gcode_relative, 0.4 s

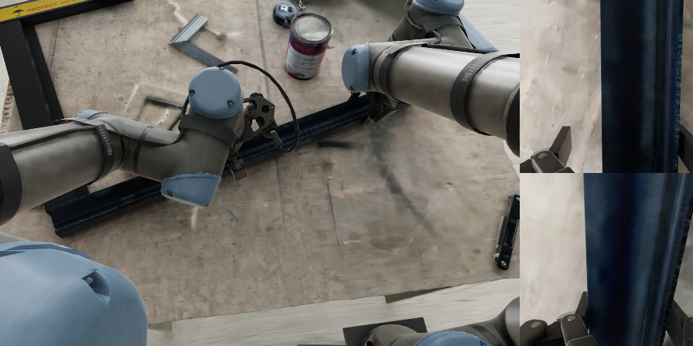R 551 -353 25, -6 17 -98, -95 -31 0, 59. L 462 -32 26, 20 -8 -98, -94 -31 -17, 87. Camera 79 -2 744, 41 -12 -90, -12 -99 7

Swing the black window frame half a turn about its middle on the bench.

T1 G91 G1 X-12.6 Y19.1 Z0.3 A-0.4 B0.0 C-4.5 S18.7
T2 G91 G1 X14.8 Y19.4 Z-0.1 A0.6 B0.2 C-4.7 S87.1
